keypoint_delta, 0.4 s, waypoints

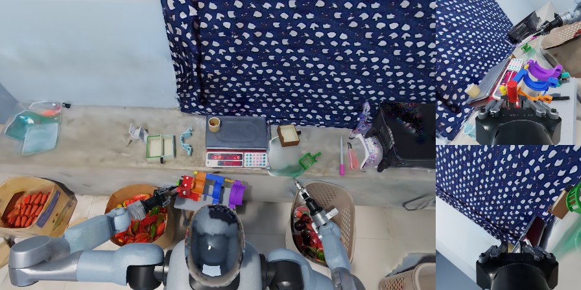R 392 1226 542, -52 -24 82, 33 83 45, 22. L -189 1179 475, 77 25 58, 31 65 -69, 23. Camera 1334, 0 85 52, 100 0 0

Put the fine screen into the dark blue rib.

R533504515539509529528528513 L499503498498497503500503497
